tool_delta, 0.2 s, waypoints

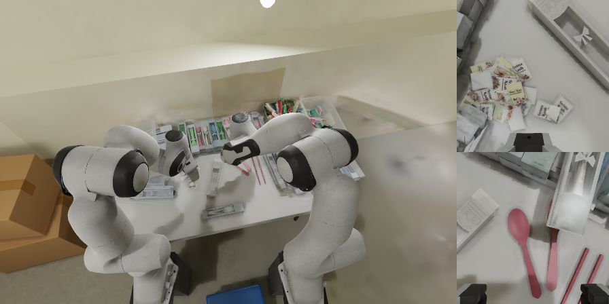R 38 1032 661, 1 100 1, 81 -1 58, 71. L -222 1043 586, 0 100 2, 61 2 -79, 0. Camera 1148, -1 84 55, 100 2 0

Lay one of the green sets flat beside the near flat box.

R565530488501500520499 L501499502500500500500
